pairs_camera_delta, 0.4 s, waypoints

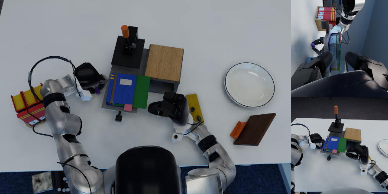R 17 30 758, -97 -22 6, 2 -34 -94, 22, tips -13 69 129, -13 99 126, -49 43 59. L -185 -33 911, 9 37 92, 89 -45 10, 14, tips 5 71 124, 7 92 131, 46 40 57. Camera 849, 0 -36 -93

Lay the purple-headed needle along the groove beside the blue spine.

R: position x=+0 y=+0 z=+0 grip=+6 thumb thumb_x=+0 thumb_y=+0 thumb_z=+0 index index_x=+0 index_y=-1 index_z=+0 | L: position x=+1 y=+3 z=-10 rotation rx=-1.2 ry=+0.9 rz=+0.9 grip=-14 index index_x=+0 index_y=+0 index_z=+0
